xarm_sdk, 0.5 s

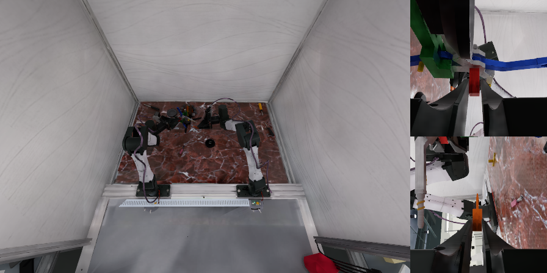R 411 33 114, -8 99 -11, 4 -11 -99, 10. L 438 182 150, 71 -70 3, 2 6 100, 11. Camera -178 4 964, 51 -1 -86, 0 -100 1
right.set_servo_cartesian([411.1, 32.8, 114.1, -96.3, -1.7, 5.0])
right.set_gripper_position(98)
left.set_servo_cartesian([437.9, 181.8, 149.6, 88.5, 3.1, 45.5])
left.set_gripper_position(107)

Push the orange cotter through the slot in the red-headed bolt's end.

right.set_servo_cartesian([449.2, 57.4, 137.8, -92.0, -0.9, 0.5])
right.set_gripper_position(3)
left.set_gripper_position(1)
